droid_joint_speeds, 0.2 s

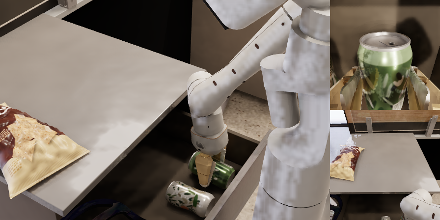R joints -26 10 56 126 -4 58 38, 251 -148 -218, -13 1 -99, -6 -100 0, 69. Camera -108 744 777, 38 -68 -63, -87 -49 0

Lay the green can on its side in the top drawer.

[0.01, 0.03, 0.00, 0.02, -0.03, -0.04, 0.03, 0.64]
